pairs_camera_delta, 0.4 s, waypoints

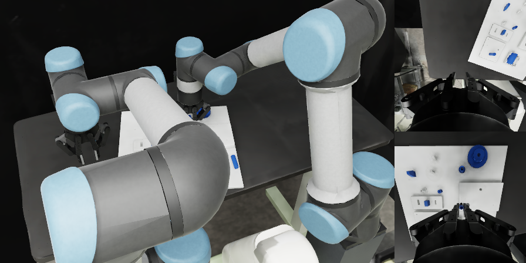R -22 -23 1328, 0 73 68, 100 -5 6, 11. L -279 61 1057, 0 73 68, 91 -28 30, 27. Camera 974, 0 -73 -68

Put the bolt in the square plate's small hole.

R: position x=-96 y=+88 z=-54 grip=-11 | L: grip=+1
